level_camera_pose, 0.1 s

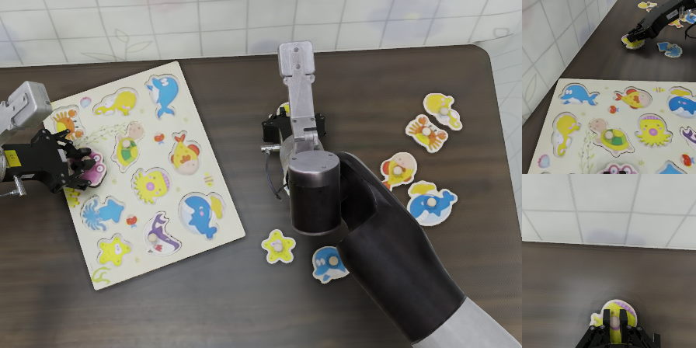R 42 946 415, -7 71 70, 99 0 10, 11. L -254 944 346, 64 70 30, 42 0 -91, 11. Camera 978, 0 95 32, 100 0 0
R510737354493571570599500510011 L436736336564570530542500409011

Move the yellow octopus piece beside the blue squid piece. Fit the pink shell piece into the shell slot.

R510737354493571570599500510001 L436736336564570530542500409000
